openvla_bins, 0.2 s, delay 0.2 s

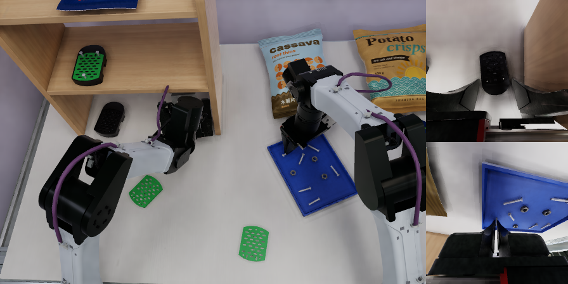R 198 19 918, 8 48 87, 54 72 -45, 3. L -66 -61 979, 0 -52 86, 100 -7 -4, 79. Camera 852, -8 -46 -88

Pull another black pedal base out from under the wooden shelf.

128 129 128 127 128 128 41 128 128 128 128 128 128 72
